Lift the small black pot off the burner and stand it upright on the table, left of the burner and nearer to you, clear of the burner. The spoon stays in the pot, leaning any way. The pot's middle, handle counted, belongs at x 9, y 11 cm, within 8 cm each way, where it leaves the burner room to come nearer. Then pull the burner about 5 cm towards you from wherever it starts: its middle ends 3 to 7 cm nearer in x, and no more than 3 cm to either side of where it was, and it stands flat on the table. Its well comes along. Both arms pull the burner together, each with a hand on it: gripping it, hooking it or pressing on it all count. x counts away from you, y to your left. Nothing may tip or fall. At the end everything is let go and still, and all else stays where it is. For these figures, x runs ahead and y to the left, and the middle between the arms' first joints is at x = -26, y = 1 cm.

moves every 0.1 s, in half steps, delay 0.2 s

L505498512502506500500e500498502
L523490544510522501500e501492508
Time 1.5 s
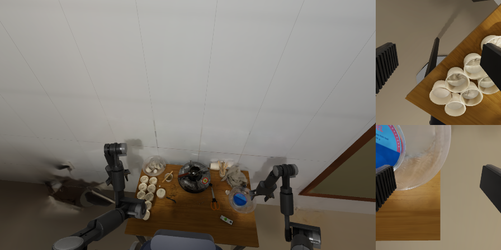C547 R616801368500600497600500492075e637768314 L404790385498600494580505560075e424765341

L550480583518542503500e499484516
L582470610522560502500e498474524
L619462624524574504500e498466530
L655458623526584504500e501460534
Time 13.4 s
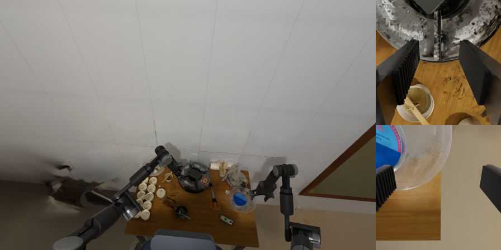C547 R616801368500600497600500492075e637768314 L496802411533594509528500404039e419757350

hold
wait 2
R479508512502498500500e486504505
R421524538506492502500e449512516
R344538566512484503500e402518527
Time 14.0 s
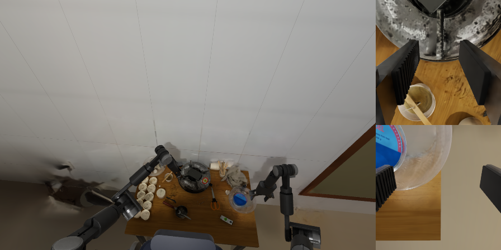C547 R616801369500600497600500493075e635769315 L496802411532594509528500404039e419757350

R276538585520474505500e364518534
R225522585529466506500e340510534
R204496570534464505500e333498526
R217472549534464505500e345488518
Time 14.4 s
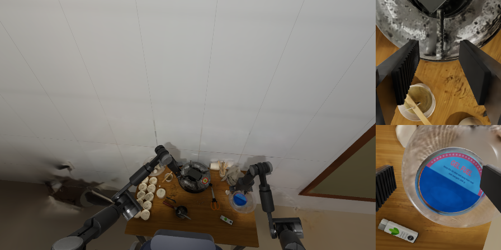C547 R582808384499600509600501505075e616771319 L496802411532594509528500404039e419757350

R264458530531470506500e374482511
R348464511520480505500e422484506
R436482501508492501500e468492502
R486496499
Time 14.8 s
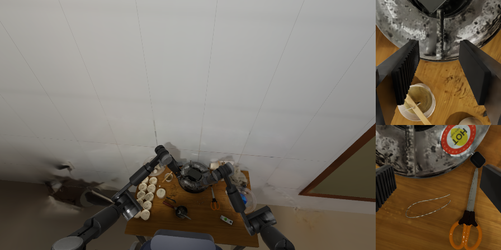C547 R528803393490594532596500528075e589770323 L496802411532594509528500404039e419757350

hold
hold
hold
R498512504500500500463 L502512500
R499524508500500500463 L506522502
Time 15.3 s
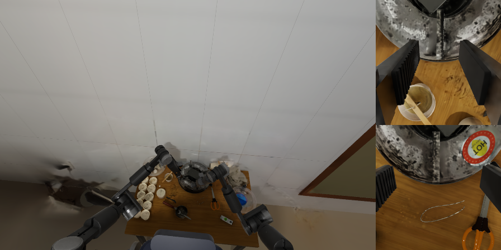C547 R527802394490594533596500528075e586769323 L496802411532594509528500404039e419757350

R499528510500500500473 L508528499
R499528510500500500493e516500503 L506528500e480500503
R500520506498500500506e517496507 L504520500e475496508
R505518508 L498520504502500500500
